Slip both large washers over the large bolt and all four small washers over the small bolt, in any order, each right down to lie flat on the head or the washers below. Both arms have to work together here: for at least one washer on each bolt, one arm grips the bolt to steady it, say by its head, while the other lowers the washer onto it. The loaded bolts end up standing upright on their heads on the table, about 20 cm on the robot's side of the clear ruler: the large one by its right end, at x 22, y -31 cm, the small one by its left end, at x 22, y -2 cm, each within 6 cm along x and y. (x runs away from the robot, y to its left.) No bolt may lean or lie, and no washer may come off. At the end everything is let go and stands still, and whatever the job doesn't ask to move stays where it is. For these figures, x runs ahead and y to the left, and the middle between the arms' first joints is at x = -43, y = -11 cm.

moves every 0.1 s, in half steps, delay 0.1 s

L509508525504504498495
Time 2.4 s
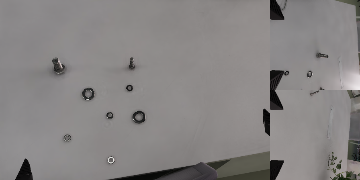C571 R587720322464556574590500544108e604709197 L424729291510561579599498489108e444709167

L516516550508506499495
L523522563510508497489
L525522565512508497490
L521520561510506497493
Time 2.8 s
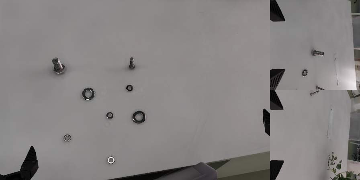C571 R587720322464556574590500544108e604709197 L428732302515555583599498484099e443711172

L523520561510508497489e480506530
L522520567512508499492e476506533
L523526563510508497494
L525524565510508497490
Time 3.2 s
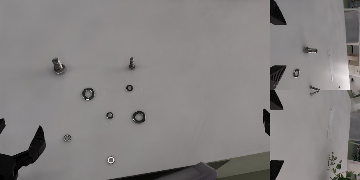C571 R587720322464556574590500544108e604709197 L433736315520547586598498479090e441713179

L522522567510508497492
L525522565510508497494
L523522565510508497490
L525522565512508497492e490506553
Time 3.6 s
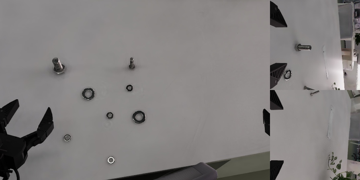C571 R587720322464556574590500544108e604709197 L437740328525540588596498473081e440716189

L523520561510508497493e490504551
L514518538504506498500
L510512531504504500492
L510510531506504501492
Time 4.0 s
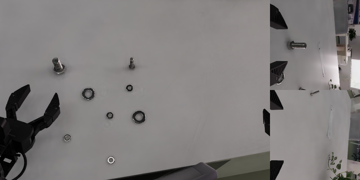C571 R587720322464556574590500544108e604709197 L440743338529535589595499469074e439717197

L513510530506504499494
L509510525
L508508521502502498500
L508504517e490496515
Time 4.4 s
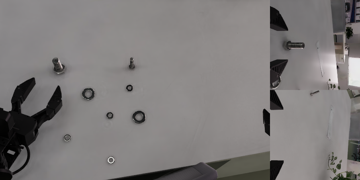C571 R587720322464556574590500544108e604709197 L442745343531532590594499467068e439717202

L507504513504502500500e486496513
L505504513
L505506513502502498500
L504502515
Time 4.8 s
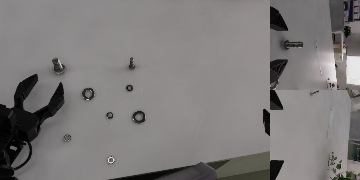C571 R587720322464556574590500544108e604709197 L443746345532530590594500466068e438716204

L505502509
L506500505
hold
hold
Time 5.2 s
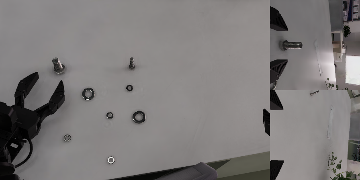C571 R587720322464556574590500544108e604709197 L444746346533529590594499466068e436715205

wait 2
Le472490497
Le444476496
L498504498e434468496
L502504498e434464500
L498504498e427456504
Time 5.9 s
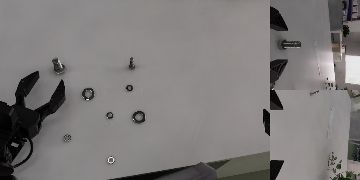C571 R587720322464556574590500544108e604709197 L444745347533529590594500465068e429712205

L496506498e423450507
L493510495e422444513
L491510493e424438517
L485512494e427434524
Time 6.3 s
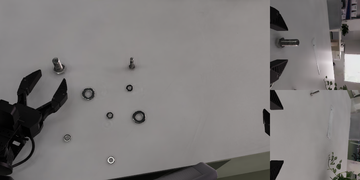C571 R587720322464556574590500544108e604709197 L446744347534528590593500464068e419705207

L483512494
L477514493
L477508493498494500500
L482504496
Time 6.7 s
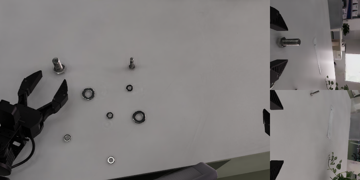C571 R587720322464556574590500544108e604709197 L445746347534529590594500465068e413700209

L490502499
L494502499
L496502498
hold
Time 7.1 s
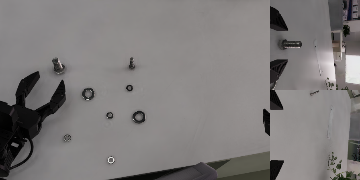C571 R587720322464556574590500544108e604709197 L444746346533529590594500466068e412699210

hold
hold
hold
L505506513
L509512525
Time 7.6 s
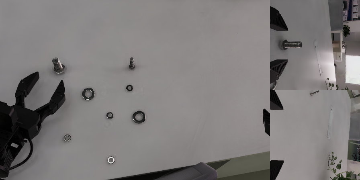C571 R587720322464556574590500544108e604709197 L443746347532529590594500466068e412699211

L514512532500502500494
L511512527500500500494
L507508523500500500495
L508508515
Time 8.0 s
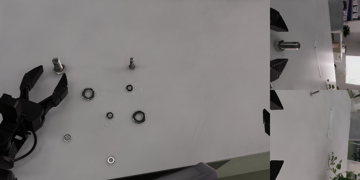C571 R587720322464556574590500544108e604709197 L445748353533529590594500466063e415701215

L507504513500500500487
L509504511500500500487
L509504511498500500490
L507502513
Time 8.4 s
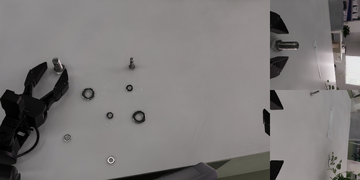C571 R587720322464556574590500544108e604709197 L446749355532529590594500466052e417702218

L507502513
L507504511
L506504505500502500460
L504502500500502500460
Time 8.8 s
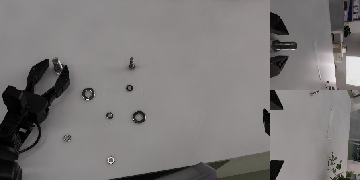C571 R587720322464556574590500544108e604709197 L447749357533529590594500466043e418702219

L502500500500500500460
L504500500500500500475
L504500498500502500481
L504500498500502500481
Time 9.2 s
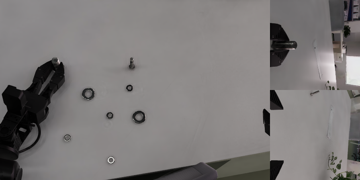C571 R587720322464556574590500544108e604709197 L447749357533529590594500466019e418702220

L502500500500500500481
hold
hold
hold
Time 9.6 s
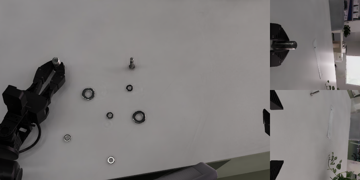C571 R587720322464556574590500544108e605709199 L447749357533529590594500466019e418702219

hold
R476508499494496495495 L508488497
R452516498487490490495 L515476494
R429516502485484486488 L532478482502510500490
R425514503488484484490 L550488472502520500490
R431510502489486489492 L548498471500520500490
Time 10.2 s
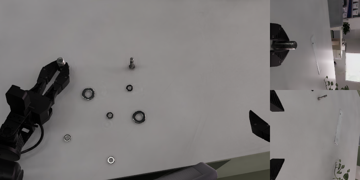C571 R577725322465567565587497550098e610710208 L454746354539529587591500459019e416702218

R433512502493484491488 L549498473500520500490
R459506503493492493491 L528498485500512500490
R456516501494488495493e549476546 L534498482500512500490
R470510501489496491500e584452574 L521494488502508500490
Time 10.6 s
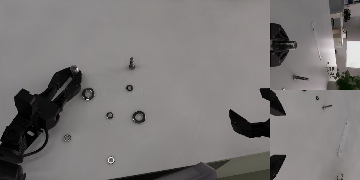C571 R566728321462571559582496557087e615709220 L462746350548530583587500450019e416701217

R470508503485496486500e587440615 L530496485502512500490
R452508500482492484492e580430646 L541498479500516500490
R434508496478488479492e553432669 L554498472500520500490
R428508494476486479493e537430671 L551496474502520500490
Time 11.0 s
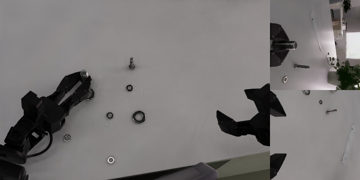C571 R557732322464577552579496562080e622702237 L472746344558530576579500439019e416701218

R424512495472484477489e520422677 L551496474502520500490
R424518497473484475491e500420675 L556496472500522500490
R435522503477486473493e485426651 L555494474500520498490
R441526505480486478489e464442621 L551498478502516498490
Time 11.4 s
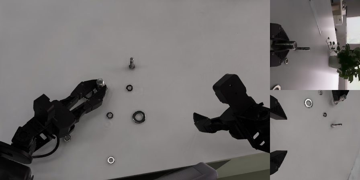C571 R544735320469588537573496569071e622694257 L481746339567530568571500429019e416701219

R437524505484484482491 L549502477502516500490
R437518503485486486493 L545504479500514500490
R434518500485486486489 L527506489500508500490
R432520500485486486491e433454573 L515512494
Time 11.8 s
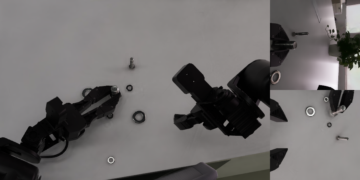C571 R532740320477594524565497576061e611686275 L490748335573530561564500423019e418702220

R436520501487488488493e436450565 L508514497
R441520505491490487492 L504506496
R439524501489490489493
R442522497491492493495
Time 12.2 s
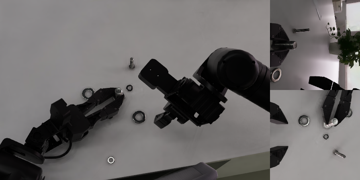C571 R518745320483598513559500581050e598680286 L491749335574529561564500423019e419703220

R466514502496496496500e465468526
R472514499e482468520
R479514508
R476516501
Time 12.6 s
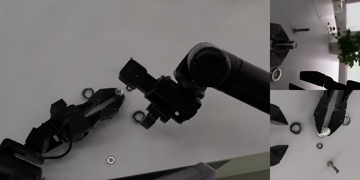C571 R512748320484598512558500582048e590676290 L491749334574529561564500423019e419703220

R476512497
R482510498e489482511
R484510498e493478511
R493506505
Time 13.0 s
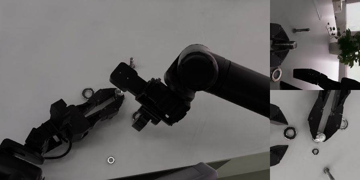C571 R507750319484598511558500582048e587676290 L491749334574529561564500423019e419703220

R492506501
R488506499
R488508501
R492506499e495484507
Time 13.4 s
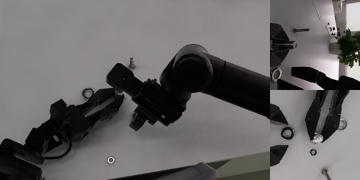C571 R506751320484598511557500582048e586674291 L491749334574529561564500423019e419703220

R496502500e499484508
R504498502
hold
hold
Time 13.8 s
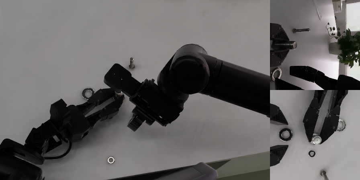C571 R505752320484598511557500582048e585673292 L491749334574529561564500423019e419703220

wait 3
R498504502
R494508503
R494508503
R492508501
R492510503
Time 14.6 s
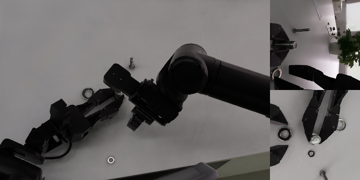C571 R504753320484598512557499582048e584673292 L491749334574529561564500423019e419703220

R492510501e491488505
R494510501e493488505
R495508506
R495506506
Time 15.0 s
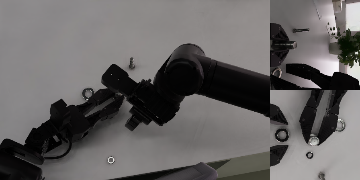C571 R503755321484598511557500582048e583672292 L491749334574529561564500423019e419703220

R494506501
R496506502
R496506500
R498506500
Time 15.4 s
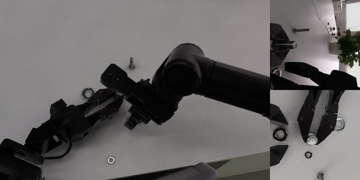C571 R502756321484598512557499582048e582672292 L491749334574529561564500423019e419703220

R498506498
R498506498
R498506498
R498506500
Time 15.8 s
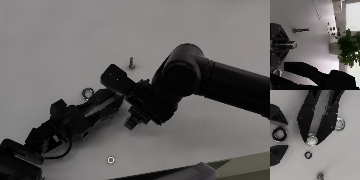C571 R502756321484598512557499582048e582672293 L491749334574529561564500423019e419703220

R498506500e498492504
R498504498e498492504
R500502500
hold
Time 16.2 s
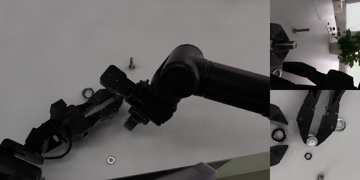C571 R502757321484598511557500582048e582671293 L491749334574529561564500423019e419703220

R500504500
R500504500
R500504500
R500504500
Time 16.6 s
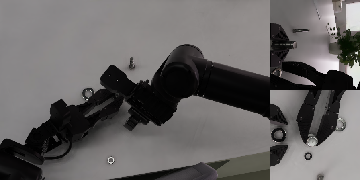C571 R502757321484598512557500582048e582671293 L491749334574529561564500423019e419703220

R500506500
R500506500
R500500500
hold
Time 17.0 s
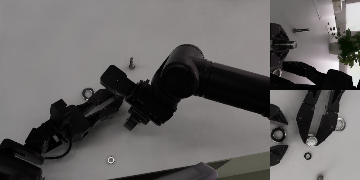C571 R502757321484598512557500582048e582671293 L491749334574529561564500423019e419703220

hold
hold
R500500500500500500481
R500500500500500500481
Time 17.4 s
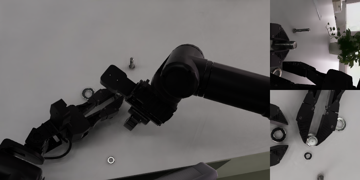C571 R502757321484598511557500582044e582671293 L491749334574529561564500423019e419703220

R500502502500500500485
R502504500500500500493
R502504500500500500493
R502504500500500500494
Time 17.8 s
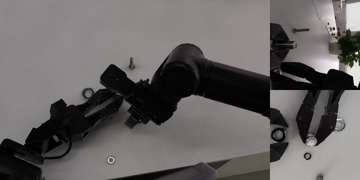C571 R502757321484598511557500582036e582670293 L491749334574529561564500423019e419703220

R498480502502502500504
R493454505502502500490
R482434514507512509490
R475428523514522516504
R476432517514526520500
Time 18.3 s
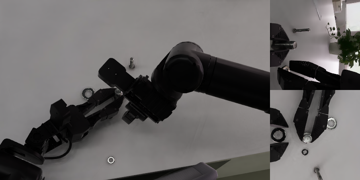C571 R499746324481596519565498576036e584669293 L491749334574529561564500423019e419703220

R476434513512526519500
R485460506507516511500
R494488499
hold
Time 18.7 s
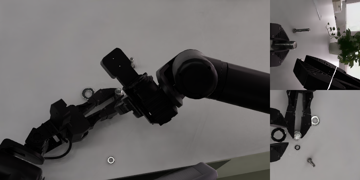C571 R497738326476593526573500568036e588670293 L491749334574529561564500423019e419703220

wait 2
R489500509
R482502520
R479500528
R481502528
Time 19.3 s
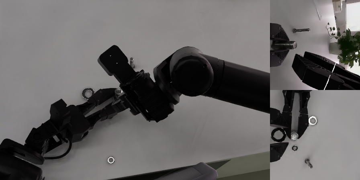C571 R493738330475593526573500568036e585670293 L491749334574529561564500423019e419703220

R481506522
R486510518
R491508509
R495504507
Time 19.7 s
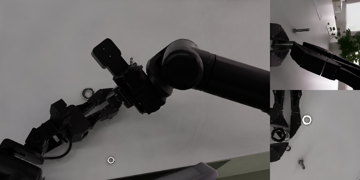C571 R491739332476593526573500568036e581669294 L491749334574529561564500423019e419703220

R493506509
R493504509
R495502506
R495502506
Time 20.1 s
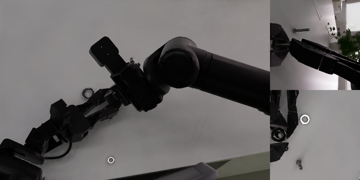C571 R489740334475593526573500568036e579669294 L491749334574529561564500423019e419703220

R495502506
R496502504
R496504504
R498504504
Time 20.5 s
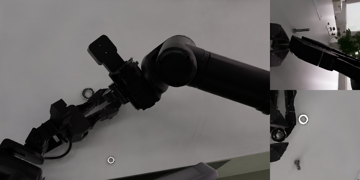C571 R488740335475593526574500568036e578668294 L491749334574529561564500423019e419703220

R498504502
R498504502496498496500
R498502502493498493500
R498502502491500491500
